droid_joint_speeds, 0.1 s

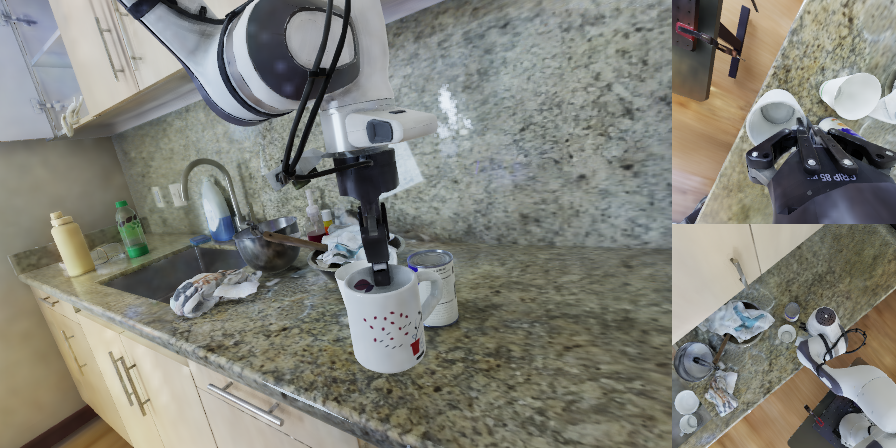R joints -18 4 -6 -135 3 139 43, 466 -205 315, 1 3 -100, 94 33 2, 7. Camera 89 -351 499, 86 45 -25, 42 -89 -18

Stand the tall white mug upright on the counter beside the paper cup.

[0.04, -0.02, 0.04, -0.15, 0.01, 0.12, 0.24, 1.00]
